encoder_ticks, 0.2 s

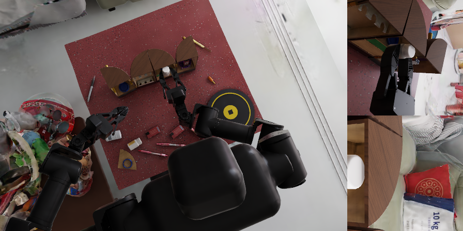R joints -7 -21 53 -96 -24 -3 -51, 479 -62 164, 98 -2 -18, -2 -100 0, 33. L joints 4 81 -24 -122 48 4 -27, 369 160 256, 32 -82 -47, -93 -37 0, 0. Camera 138 42 1349, 12 -5 -99, -38 -92 0
1964,1810,2656,961,1777,2014,1465,33,2094,2965,1772,658,2598,2088,1740,0

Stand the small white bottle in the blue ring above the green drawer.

1943,1823,2647,988,1767,2016,1480,16,2094,2965,1772,658,2598,2088,1740,0
